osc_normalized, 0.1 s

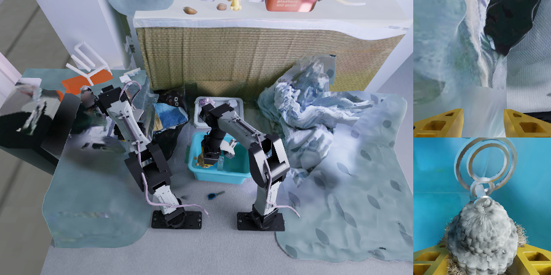R 220 59 133, -32 30 -90, -95 -16 28, 38. L 254 332 219, 1 0 -100, -10 -100 0, 32. Camera -188 47 994, 51 1 -86, 2 -100 0

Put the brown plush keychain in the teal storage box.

[0.001, 0.015, -0.065, 0.011, 0.005, -0.008, 0.26, 0.000, 0.000, 0.000, 0.000, 0.000, 0.000, 0.31]
